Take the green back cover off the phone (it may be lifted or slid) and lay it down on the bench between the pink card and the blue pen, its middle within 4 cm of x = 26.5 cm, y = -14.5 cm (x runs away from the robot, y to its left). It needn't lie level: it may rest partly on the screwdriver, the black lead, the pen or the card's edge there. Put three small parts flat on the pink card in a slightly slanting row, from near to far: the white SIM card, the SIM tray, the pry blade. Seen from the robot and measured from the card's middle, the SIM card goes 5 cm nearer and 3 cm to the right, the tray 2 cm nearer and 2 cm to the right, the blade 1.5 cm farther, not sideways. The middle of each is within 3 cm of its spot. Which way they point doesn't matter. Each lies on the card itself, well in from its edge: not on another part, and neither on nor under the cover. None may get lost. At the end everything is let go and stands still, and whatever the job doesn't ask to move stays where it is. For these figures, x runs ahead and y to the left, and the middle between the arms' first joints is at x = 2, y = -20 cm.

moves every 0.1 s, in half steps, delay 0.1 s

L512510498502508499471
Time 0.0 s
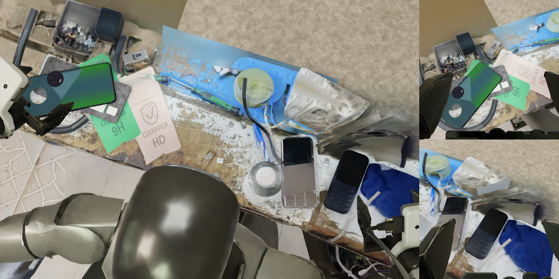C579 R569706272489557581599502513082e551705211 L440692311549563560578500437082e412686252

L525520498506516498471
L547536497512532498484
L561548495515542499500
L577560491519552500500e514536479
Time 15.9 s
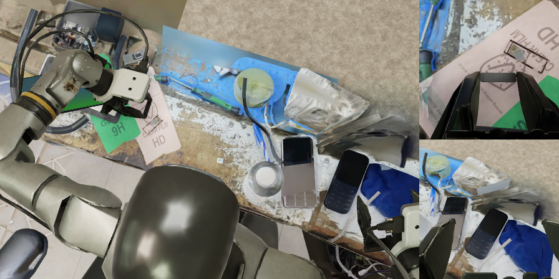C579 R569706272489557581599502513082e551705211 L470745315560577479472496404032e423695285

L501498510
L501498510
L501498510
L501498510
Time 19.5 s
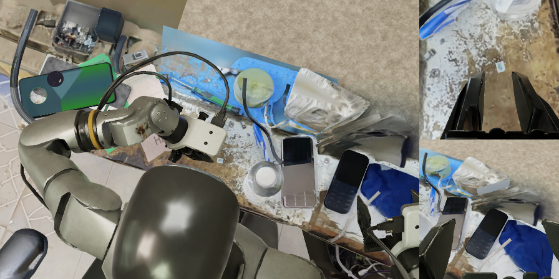C579 R569706272489557581599502513082e551705211 L503741292559577477463500407024e434705291

L511522488497492499500
L508524487496492501500
L504522492497494503500
L501522496
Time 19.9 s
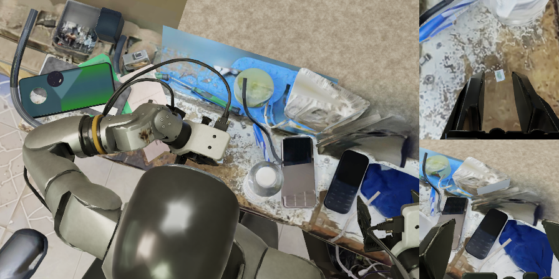C579 R569706272489557581599502513082e551705211 L505743291561576478467500406024e435707290

L499522496
L499520496
L499514496
L497510497
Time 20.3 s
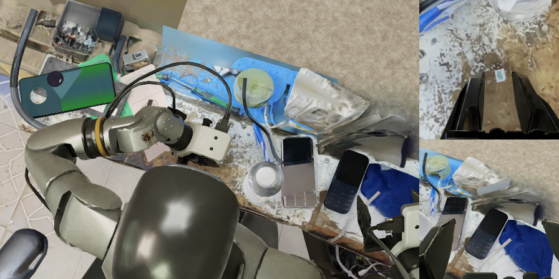C579 R569706272489557581599502513082e551705211 L505746291560577479468499405024e436708289

L498506494
L496506495
L497506497498500501476
L497506497498500501476
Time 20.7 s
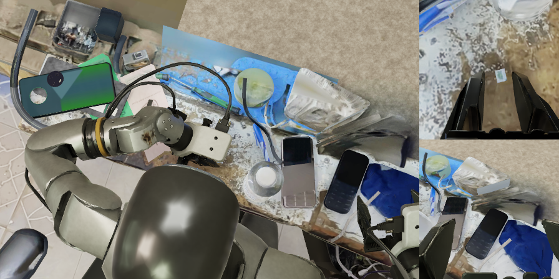C579 R569706272489557581599502513082e551705211 L505746291561577479468500405010e435708289

L496506495499500503490
L495506497499500503493
L495506497499500503493
L495504497499500503493
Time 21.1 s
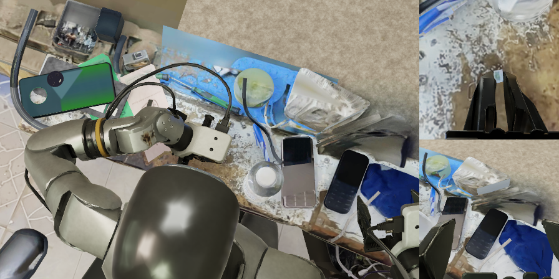C579 R569706272489557581599502513082e551705211 L505746291561576479467500406007e435708289

L495504497
L495506497
L497504497
L497504497
L497504497
L497504497
L497504497
L497504497
L497486497
L497466497
L468450511499502503493
L446438522501506497494
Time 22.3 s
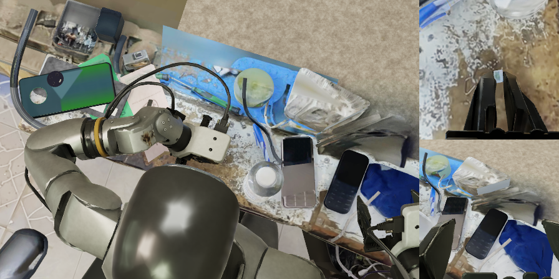C579 R569706272489557581599502513082e551705211 L500742292557579478468497405007e431704288

L410452534503508495494
L396464536501510491494
L396480543503508491494
L410486546506508487494
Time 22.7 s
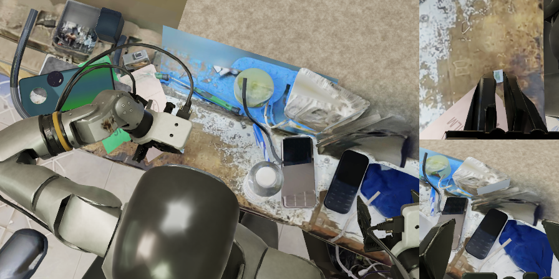C579 R569706272489557581599502513082e551705211 L482740296555580474466494406007e422695283

L451506535507508489494
L482524527508506491494
L501526516506504494494
L501522508
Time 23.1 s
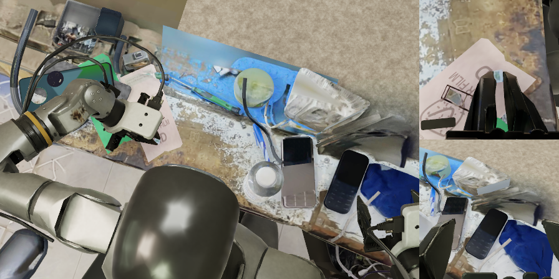C579 R569706272489557581599502513082e551705211 L475744299557578473462496407007e418693279

L501506508
L503500508
L504496507
L504494507
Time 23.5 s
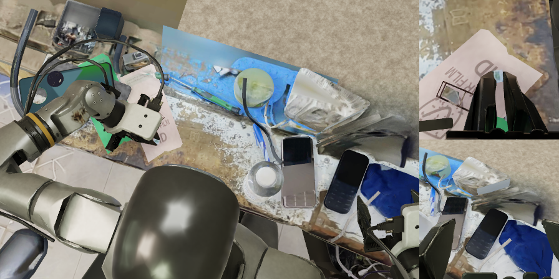C579 R569706272489557581599502513082e551705211 L475745299557578473462496408007e419694279

L504494507
L504494507
L504494505
L504496505
L503496503
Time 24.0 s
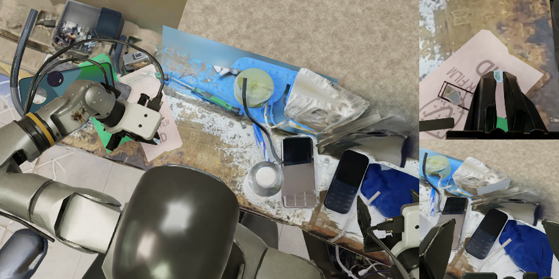C579 R569706272489557581599502513082e551705211 L475745300558578474462497408007e419695279

hold
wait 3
Le504526488
Le511552475
L497500503e519568468
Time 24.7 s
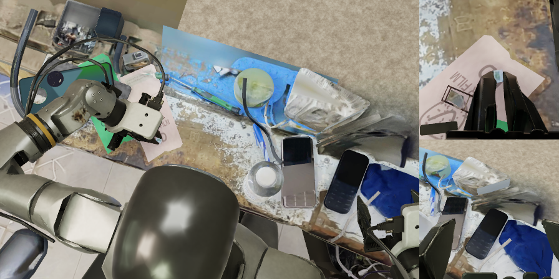C579 R569706272489557581599502513082e551705211 L476745299559576473461497408007e420698278

L492500509e528568470
L493500504e529560472
L492504501
L494502496
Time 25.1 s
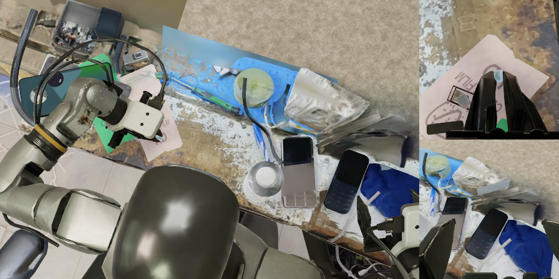C579 R569706272489557581599502513082e551705211 L476744301558578475461500408007e423706274

L497502492
L500502494
hold
hold
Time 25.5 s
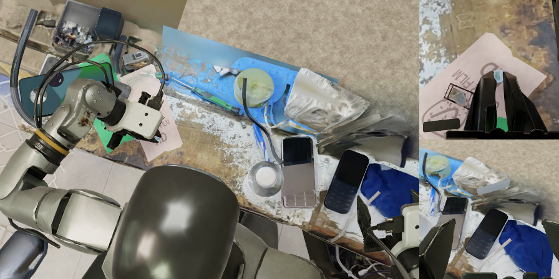C579 R569706272489557581599502513082e551705211 L475744300558577475462498408007e424708273

L500500500498500501515
L502500499500500500515
L502500499500500500511
hold
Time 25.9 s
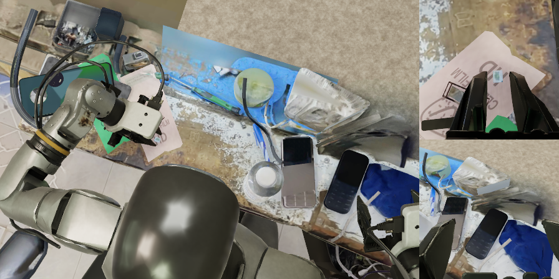C579 R569706272489557581599502513082e551705211 L475745300558578474462498408020e424708273

hold
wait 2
L500484500506492506500
L499468503511486513500
L484454508518474523500
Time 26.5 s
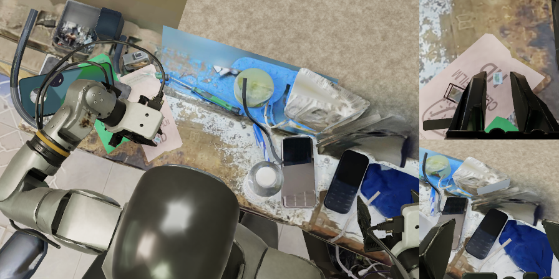C579 R569706272489557581599502513082e551705211 L475741300555581480467500406020e422705272

L470448512525466530500e464438506
L439456520529458537500e457426491
L420466520529458537500
L392482531533456536500
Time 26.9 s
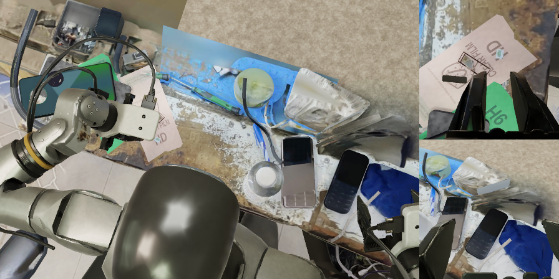C579 R569706272489557581599502513082e551705211 L466735302540592501486508401020e417697269

L371490544537456536500
L364498555540456539500
L370502558541458541500
L394510548536460539500
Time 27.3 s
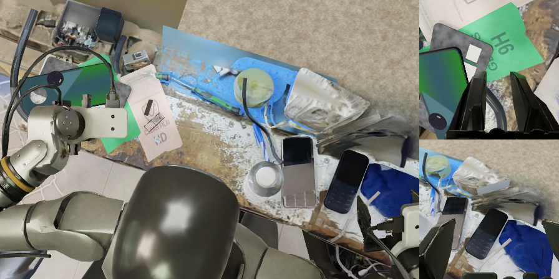C579 R569706272489557581599502513082e551705211 L444736307515595527507526404020e413693260

L414516534530464534500
L443520519521472527500
L458520507513480519500
L478512503508490510500
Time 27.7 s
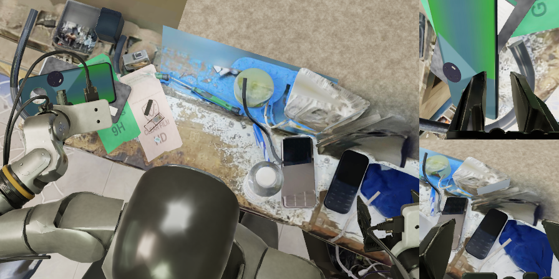C579 R569706272489557581599502513082e551705211 L433739312494591541518542411020e413693258

L486506502504496507500
L490502501
L492502501
L492500501
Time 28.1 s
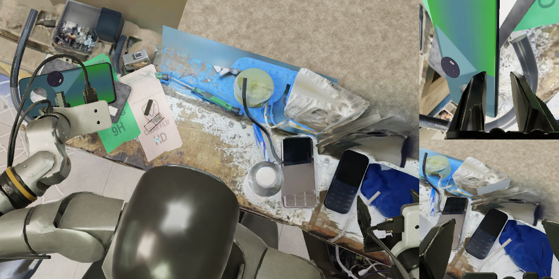C579 R569706272489557581599502513082e551705211 L433740312492590543519543412020e414693257

L494500502
L494500502
L496500499
hold
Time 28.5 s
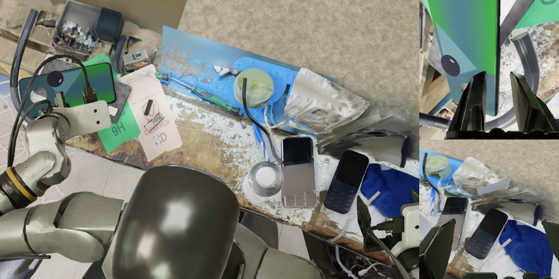C579 R569706272489557581599502513082e551705211 L432740312491590543519544412020e414693257

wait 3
L497502503
L494506506
L492510507
L495508504
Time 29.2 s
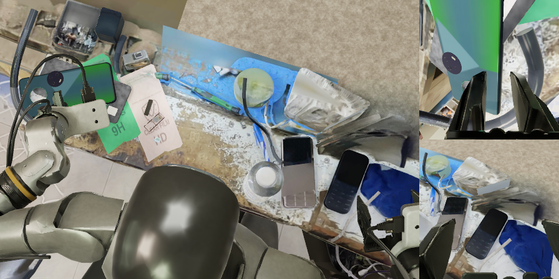C579 R569706272489557581599502513082e551705211 L431740313489590543518545412020e414693257

L497510503
L497510505
L496512506499498496500
L499510503
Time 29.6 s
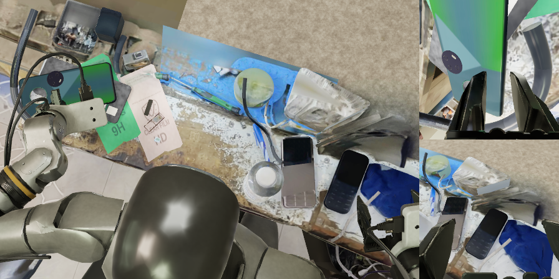C579 R569706272489557581599502513082e551705211 L429741314489589543518545412020e414694257

L501512502
L501514502
L500518500
L502518499
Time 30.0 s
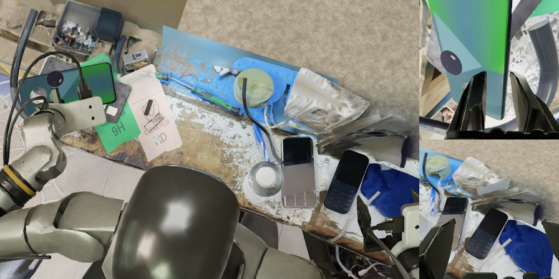C579 R569706272489557581599502513082e551705211 L429743314489590543519544412020e414694257

L504516499
L504516499
L504516499
L500500500500500500500
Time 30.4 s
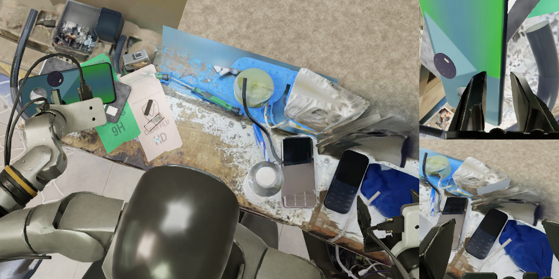C579 R569706272489557581599502513082e551705211 L429745315490589544518545413020e414695257

L500500500500500500500
hold
hold
hold
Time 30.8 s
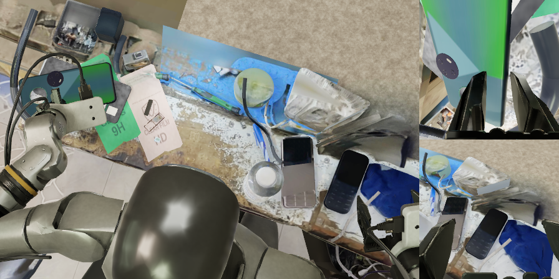C579 R569706272489557581599502513082e551705211 L429745315489589544518545413020e414696257

L503500501509500501494
L501500502518500503494
L503500501524500503500
L503500503526500502500
L505498503517502501500
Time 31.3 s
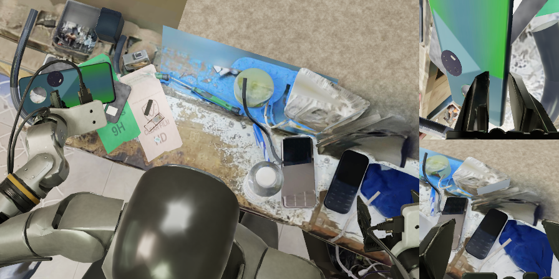C579 R569706272489557581599502513082e551705211 L428745316487582555518557420015e415697254

L504498501508502499500
L504500499502502499485
L504500501502500499485
L505502496497500499489
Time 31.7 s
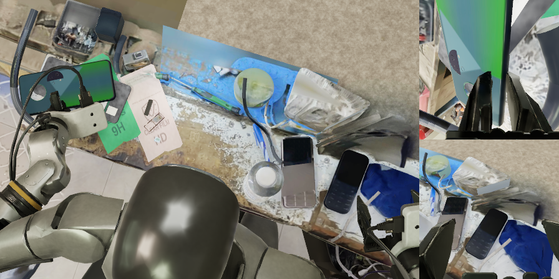C579 R569706272489557581599502513082e551705211 L428744317487580559517560422011e416698252

L504506494497500499490
L504506494497500497490
L503500497498500494490
L504496499499500490490
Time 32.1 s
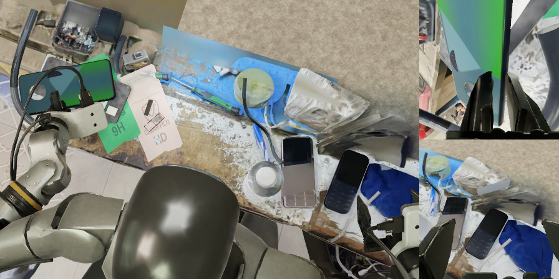C579 R569706272489557581599502513082e551705211 L428744317487580559517561422010e416698251

L505488503503500482490
L506484504504500480490
L511480507504500480491
L513478508504500482491
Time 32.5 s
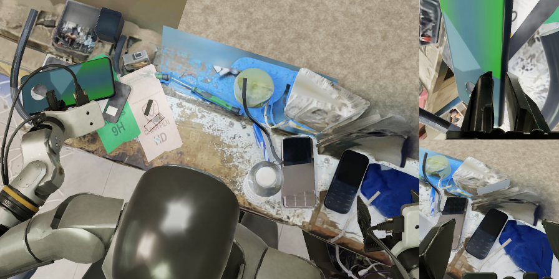C579 R569706272489557581599502513082e551705211 L430742317495580560524559423009e416698249

L515472508504500486491
L519464506504502488491
L518456504503502495492
L515450506503502501493
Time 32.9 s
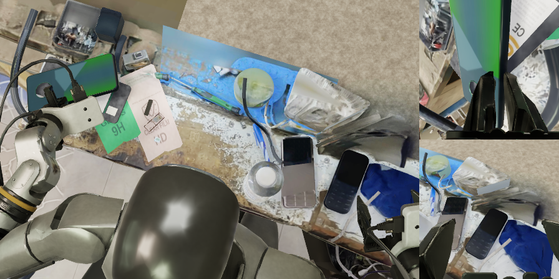C579 R569706272489557581599502513082e551705211 L433737317502580560528557423007e416697249

L515442506499506511494
L513436508499508517494
L507454508502506512495e492484528
L500476506504500505496e499500509
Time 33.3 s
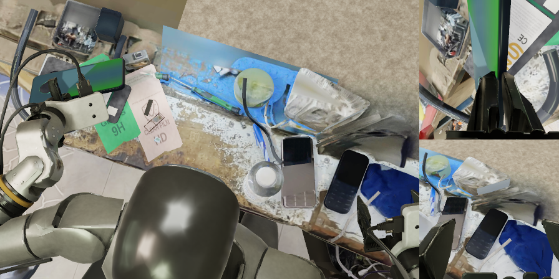C579 R569706272489557581599502513082e551705211 L436729317500582557519556420004e414694253

L494490508507498502496
L496492508505500503496
L496492508
L496494508
